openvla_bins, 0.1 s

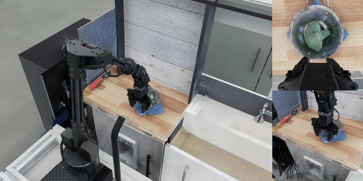R 9 55 935, 0 73 68, 79 41 -45, 39. Camera 708, 0 -74 -67

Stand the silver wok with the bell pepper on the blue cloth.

128 128 128 128 128 128 238
